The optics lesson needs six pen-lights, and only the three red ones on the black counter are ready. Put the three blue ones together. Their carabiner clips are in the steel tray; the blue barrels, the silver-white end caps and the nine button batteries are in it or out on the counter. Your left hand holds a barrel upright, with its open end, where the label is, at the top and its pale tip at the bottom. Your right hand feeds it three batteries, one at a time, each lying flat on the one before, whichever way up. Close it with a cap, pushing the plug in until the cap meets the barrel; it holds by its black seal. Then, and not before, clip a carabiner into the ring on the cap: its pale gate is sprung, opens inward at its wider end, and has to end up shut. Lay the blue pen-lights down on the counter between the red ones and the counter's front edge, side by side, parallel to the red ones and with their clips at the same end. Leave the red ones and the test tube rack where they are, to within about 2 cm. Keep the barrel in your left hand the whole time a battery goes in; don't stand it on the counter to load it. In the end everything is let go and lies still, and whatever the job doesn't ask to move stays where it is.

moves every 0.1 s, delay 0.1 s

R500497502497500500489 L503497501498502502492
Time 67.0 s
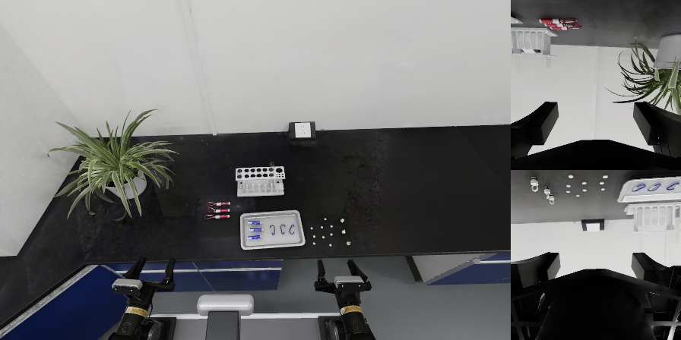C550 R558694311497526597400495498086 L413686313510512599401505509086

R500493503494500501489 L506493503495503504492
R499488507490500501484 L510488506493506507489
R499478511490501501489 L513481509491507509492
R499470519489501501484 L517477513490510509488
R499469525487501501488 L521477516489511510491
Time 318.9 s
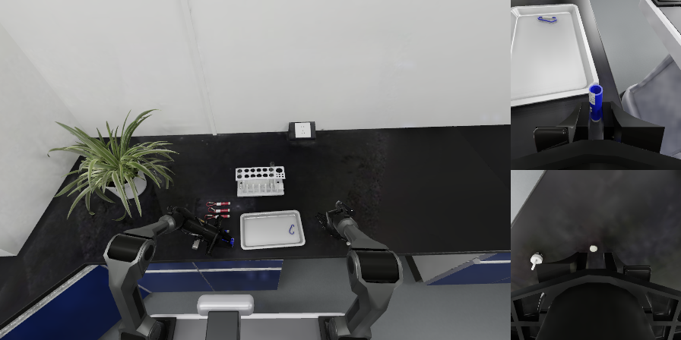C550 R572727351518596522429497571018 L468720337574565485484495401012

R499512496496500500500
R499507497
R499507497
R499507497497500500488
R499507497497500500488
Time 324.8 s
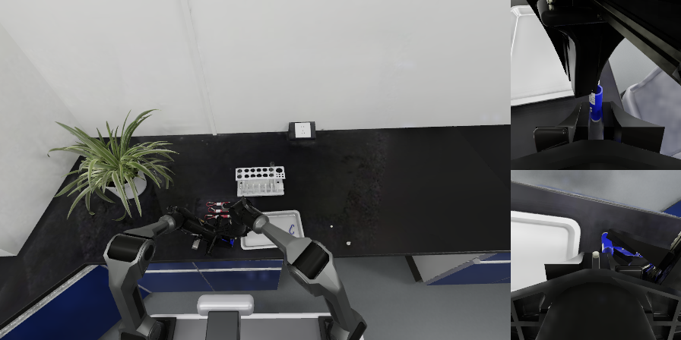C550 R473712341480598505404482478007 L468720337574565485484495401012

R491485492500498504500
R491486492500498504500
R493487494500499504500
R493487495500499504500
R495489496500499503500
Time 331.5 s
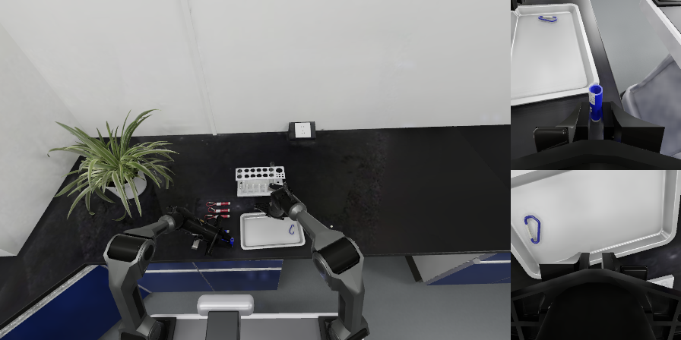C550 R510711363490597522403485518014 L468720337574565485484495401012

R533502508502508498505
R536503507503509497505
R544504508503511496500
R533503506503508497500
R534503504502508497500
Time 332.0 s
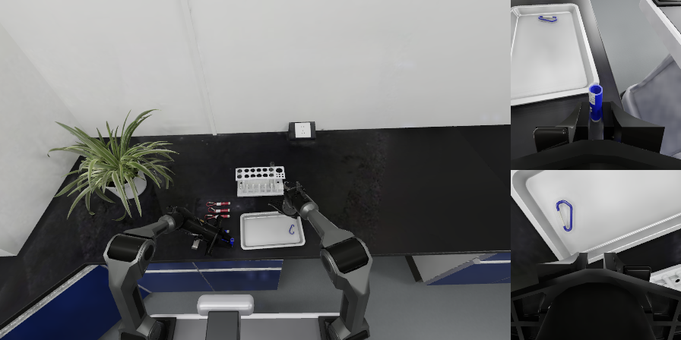C550 R526713366496597526406488533018 L468720337574565485484495401012

R537504503502508497500
R545505503502510497500
R533504502502507497500
R534504500502508497500
R537504499502508497500
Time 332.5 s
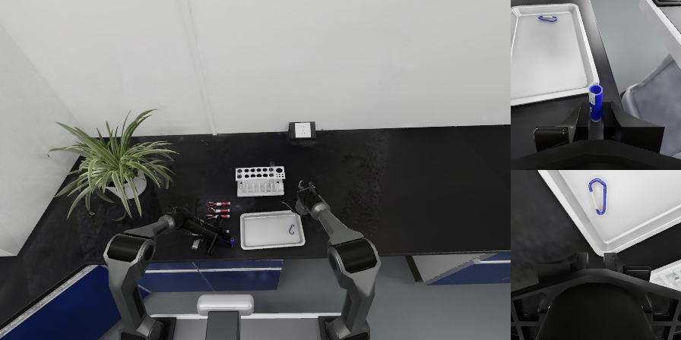C550 R539715367502596527410489542018 L468720337574565485484495401012

R545506498502510497500
R533504498502507497500
R533505496502507497500
R537506495502508496500
R543507493501510496500
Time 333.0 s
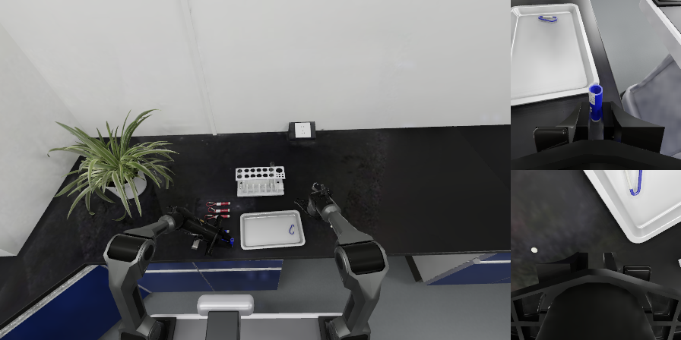C550 R553717366507595529416490553018 L468720337574565485484495401012

R531505495501507497500
R527505494501506497500
R525506494501505497500
R526507493500505497500
R524506493500504498500
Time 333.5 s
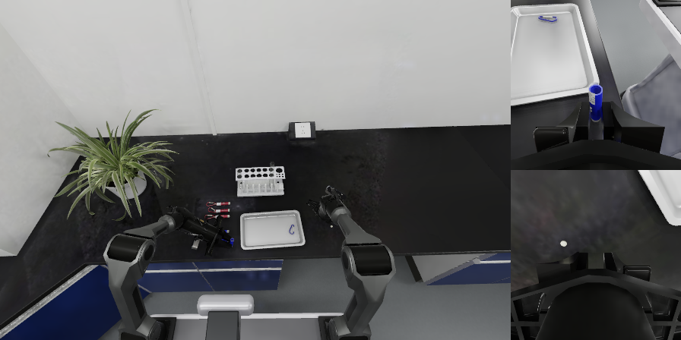C550 R564719364513595529422492562018 L468720337574565485484495401012

R518504495500503498500
R514505496
R511507496499501498500
R511508496499501498500
R511508495498502498500
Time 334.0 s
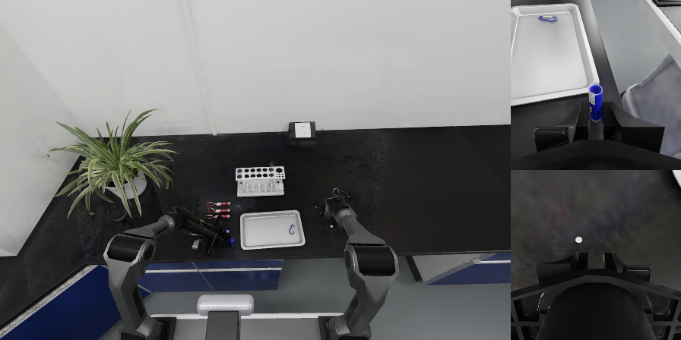C550 R570720363515595529425492566018 L468720337574565485484495401012

R511510495498502498500
R511511495497501498500
R509511495497500498500
R507510496497500498500
R505509496
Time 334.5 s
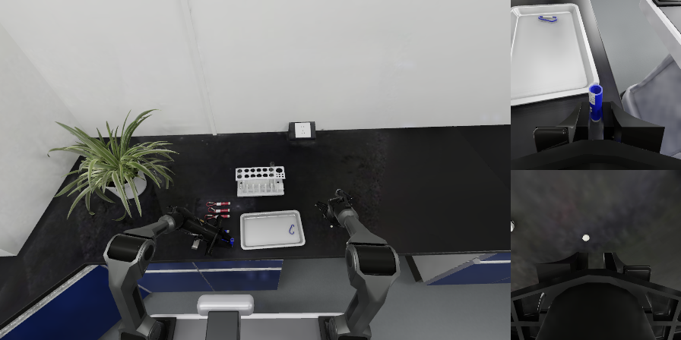C550 R572721362516595528427493568018 L468720337574565485484495401012

R504508496
R504507496
R504508496
R503506497
R502504498
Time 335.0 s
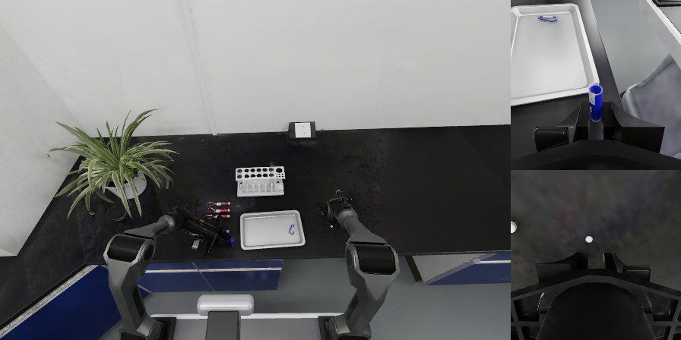C550 R573722361517595527427494568018 L468720337574565485484495401012

hold
hold
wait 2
R500506499499500501500
R500512497497500501500
R499516496496500501500
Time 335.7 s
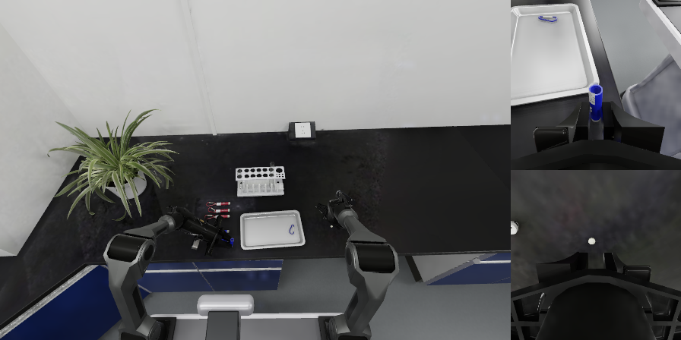C550 R574724361518595525427496568018 L468720337574565485484495401012

R498517495495500501500
R498515496495500501500
R498513496496500500500
R499508497
R499507498
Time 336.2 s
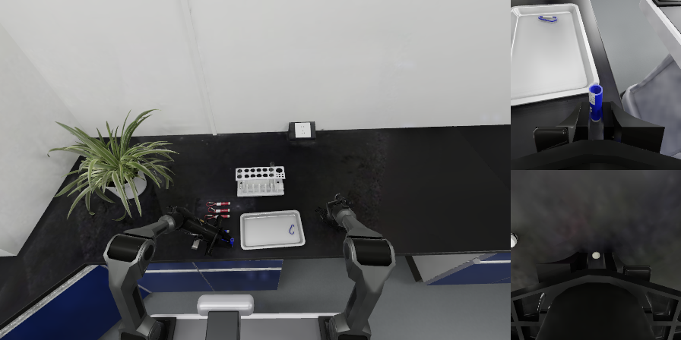C550 R574729359517596521427499568018 L468720337574565485484495401012

R498507497498500501488
R498507497497500501488
R497506497497500501495
R497506497
R497506497
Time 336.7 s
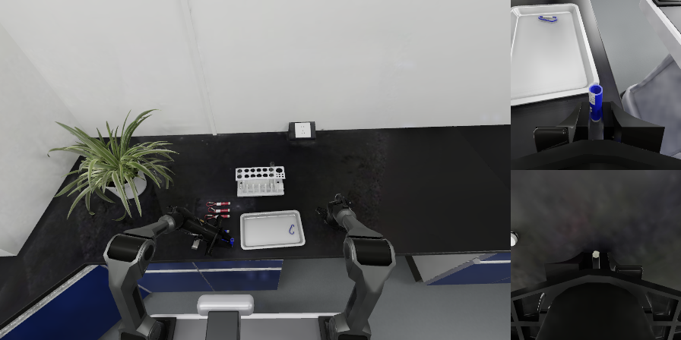C550 R574729359518596521427499568007 L468720337574565485484495401012

R497507497
R497507497
R497506497
R495493500501499500500
R493479502504498500500
R480474506505495501500
R469471509505492501500
R469478508503492502500
R466480509502492502500
R461481510501490503500
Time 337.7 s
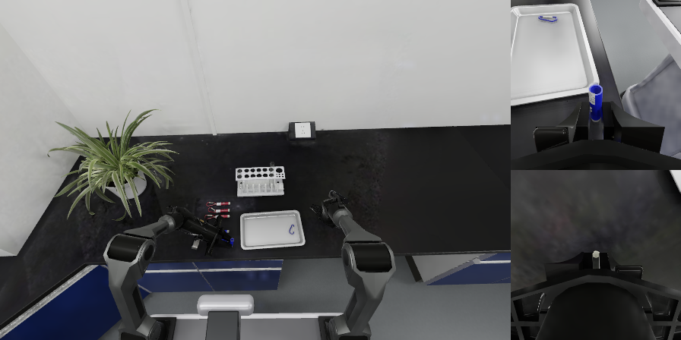C550 R567723362516595526422496563007 L468720337574565485484495401012

R459481510501490503500
R455481508501489503500
R454483506500488503500
R454484505500488503500
R453485504500488504500
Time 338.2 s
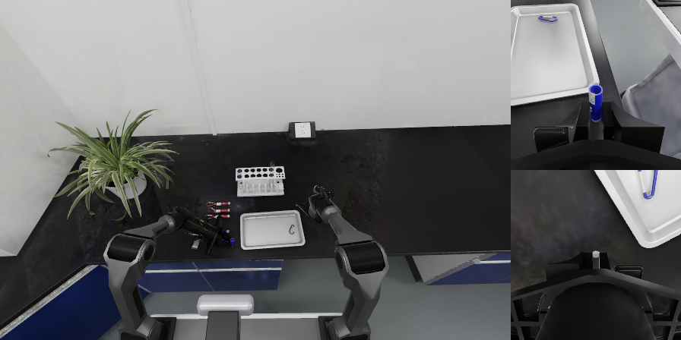C550 R552718365509596528414493551007 L468720337574565485484495401012

R452487501499488504500
R453489500498488504500
R453489498498488504500
R452489496498488504500
R452489495498488504500
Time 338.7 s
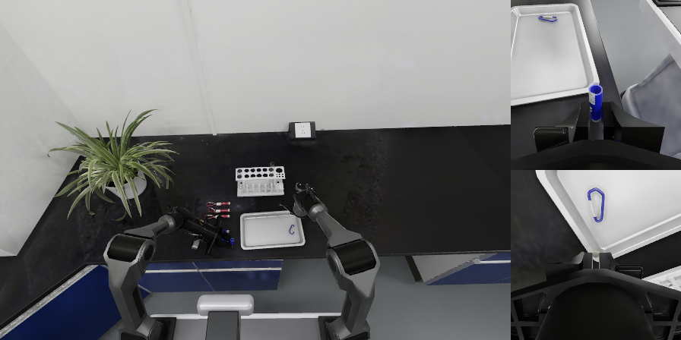C550 R535715365501596527408491537007 L468720337574565485484495401012

R452489492498488504500
R451489490498487504500
R453489490498488504500
R453489488498488504500
R452488486498487504500
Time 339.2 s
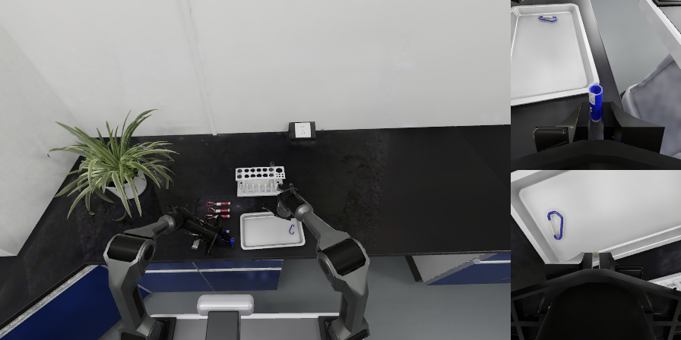C550 R518713363494597524403489523007 L468720337574565485484495401012

R454488485497487504500
R453488482497487505500
R453488480497487505500
R455488479497487505500
R455488478497487504500
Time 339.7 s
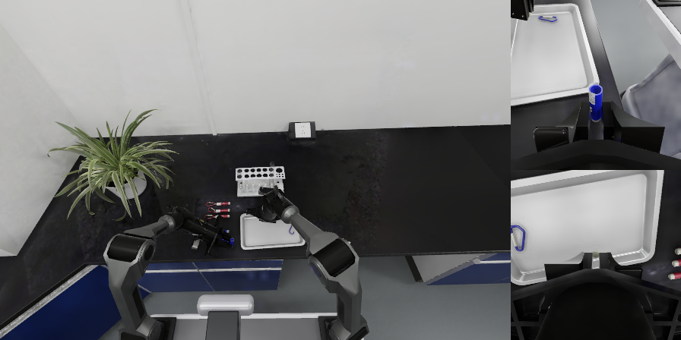C550 R501711357488597519401486507007 L468720337574565485484495401012

R455488476497487504500
R457488476497487505500
R457488474497487505500
R459487473497487505500
R465488476497489504500
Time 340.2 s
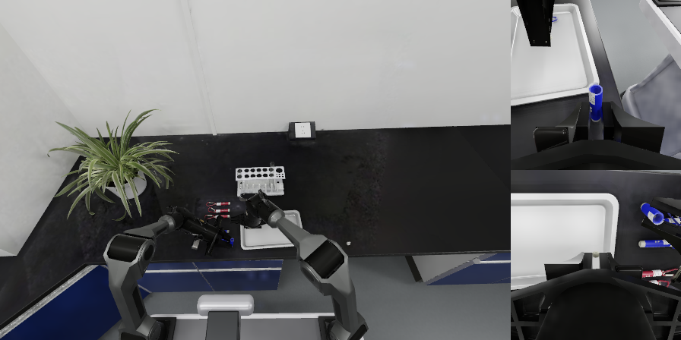C550 R486709350482598513402483491007 L468720337574565485484495401012

R469489478497491504500
R473490480497492504500
R477490482497493504500
R480490483498494504500
R483489486498495504500
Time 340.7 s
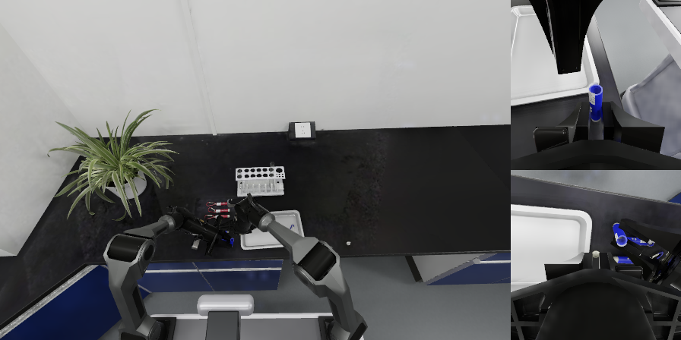C550 R477709344480598509403482482007 L468720337574565485484495401012

R485491488498496503500
R485492490498496503500
R485494489498496503500
R485494489498496503500
R485494489498496503500
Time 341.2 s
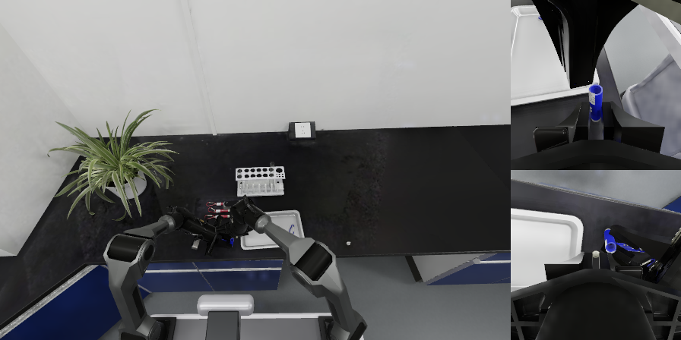C550 R474710342480598507404482479007 L468720337574565485484495401012

R486492490498496503500
R489490491498497503500
R491489492498497503500
R492488492499498504500
R492489492499498504500
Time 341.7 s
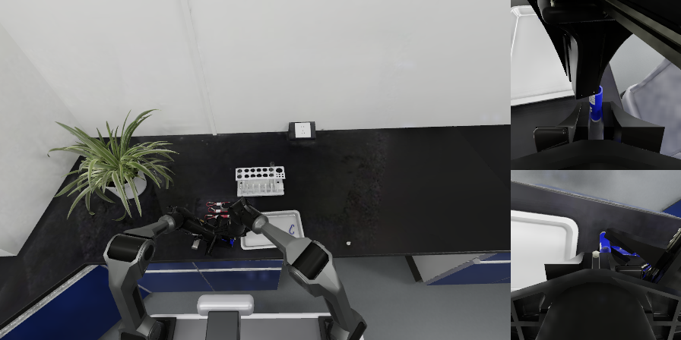C550 R472711341480598506404482477007 L468720337574565485484495401012

R492489492499498504500
R494489494499498503500
R496490496
R497492498
R499495499
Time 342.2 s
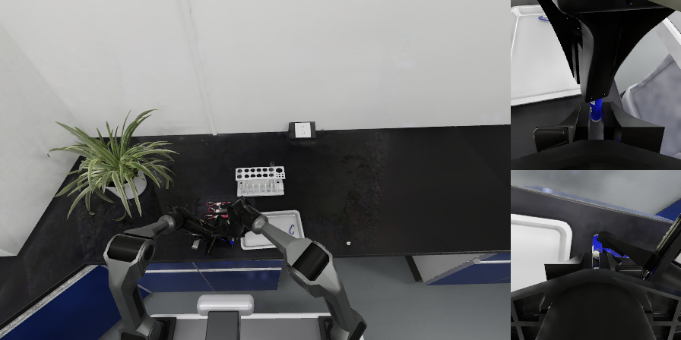C550 R470710339478597504405479476007 L468720337574565485484495401012

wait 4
R500505500
R500508500499501499500
R501509500
R501512500498501498500
R501515500498501497500
R501514500498501498500
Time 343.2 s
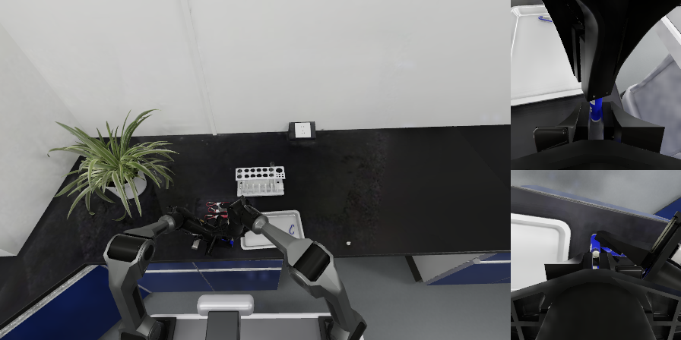C550 R470709339477597504405479475007 L468720337574565485484495401012

R501511500
R501508501
R501508501
R501508501
R499507502
R497505504
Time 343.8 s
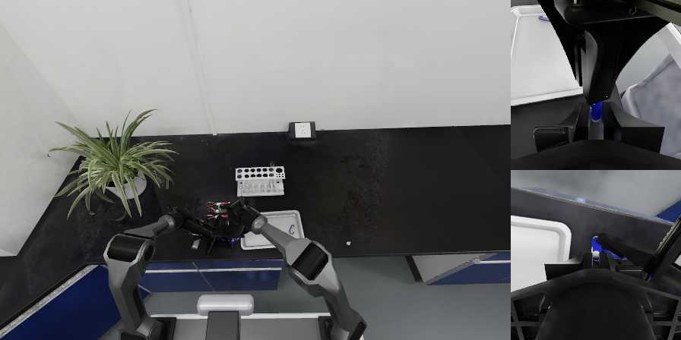C550 R470710339478598503405479475007 L468720337574565485484495401012

R497502504
R499502503
hold
hold
hold
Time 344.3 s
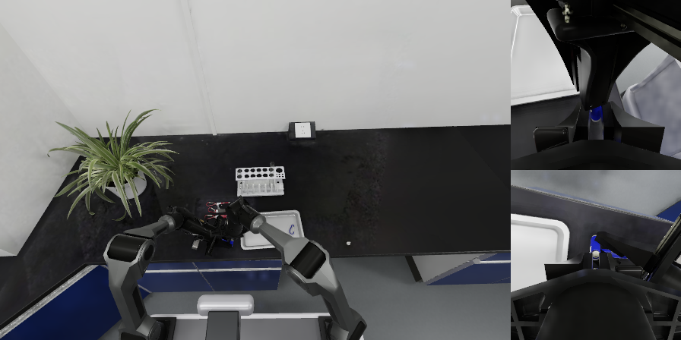C550 R469711340478598502405480476007 L468720337574565485485495401012

hold
R501501501500501500508
R500501501500500500508
R501501501501500500505
hold
hold
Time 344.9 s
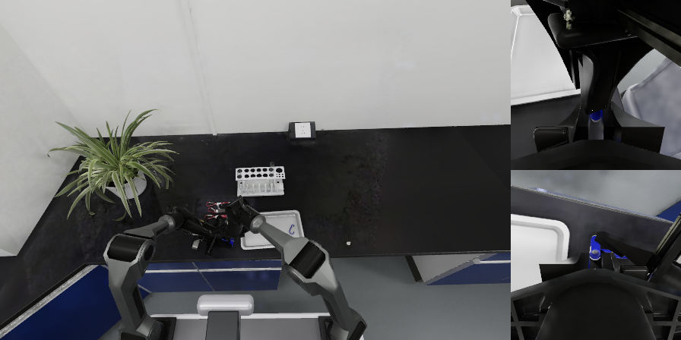C550 R469711340478598502405480476014 L468720337574565485485495401012

hold
hold
hold
R500493500501500501500
R500486500502500502500
R507484505503502502500
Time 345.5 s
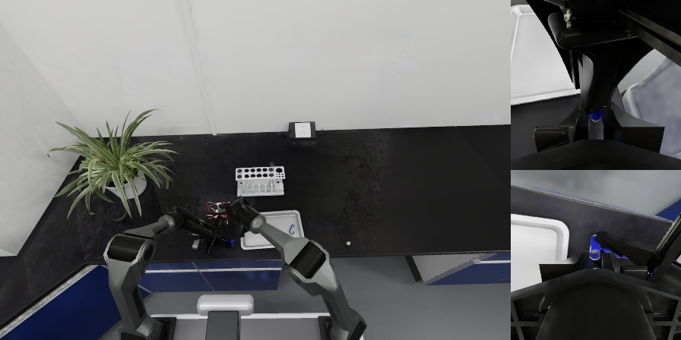C550 R469711340478598503405479476014 L468720337574566485485495401012

R514482509503505502500
R525485517503510501500
R533489522502513500500
R525493517502510500500
R527495517501511500500
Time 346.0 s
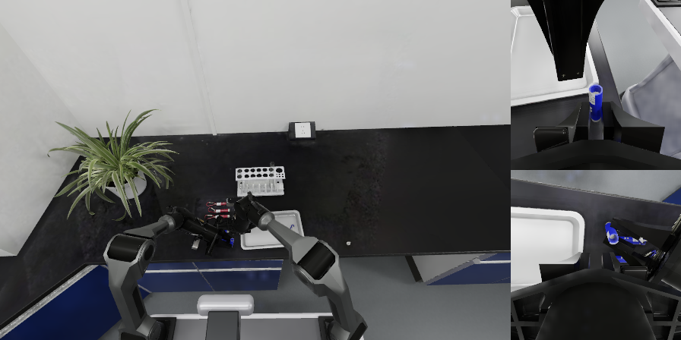C550 R477708344478597507403479485014 L468720337574565485484495401012

R530495518501512500500
R533495519501513499500
R537496520502514499500
R539497519502514499500
R540497519502515499500
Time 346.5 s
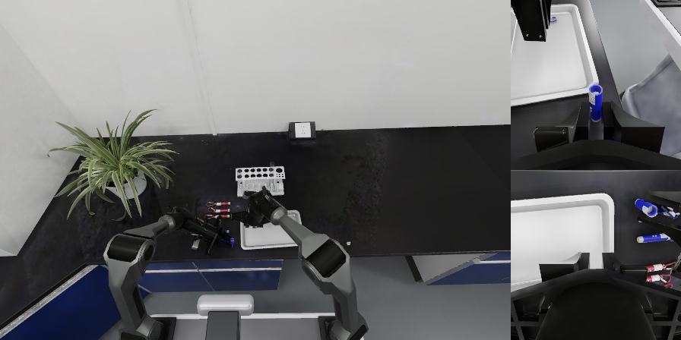C550 R489708351480597511402480502014 L468720337574565485484495401012

R542498517501515499500
R543498516501515498500
R543499515501515498500
R543499513501515498500
R544500511501516498500
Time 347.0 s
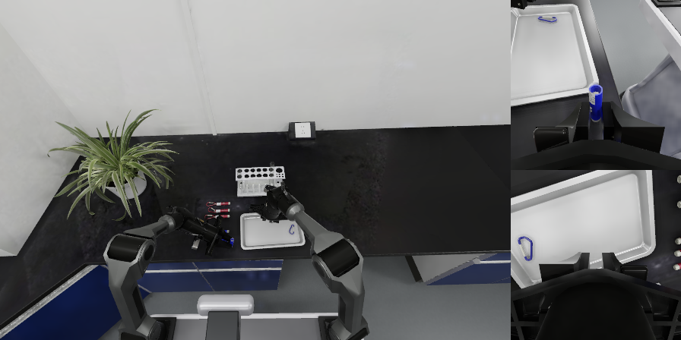C550 R506708357485598516404482523014 L468720337574565485484495401012

R543500510501515498500
R544501508501515498500
R545501507501515498500
R544501505501515498500
R545502503501516498500
